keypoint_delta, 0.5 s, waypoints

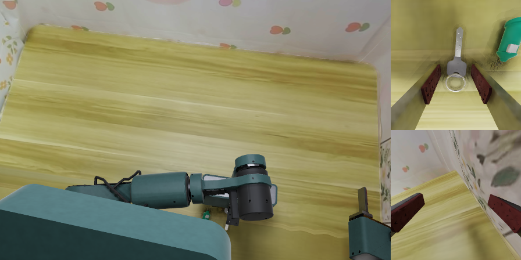R 398 756 78, 21 36 91, 89 31 -33, 86. L 85 845 73, -3 98 -17, -99 0 15, 39. Camera 859, 0 95 30, 100 0 0

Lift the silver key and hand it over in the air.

R500500500504502498496499501 L500500500539500494461500506
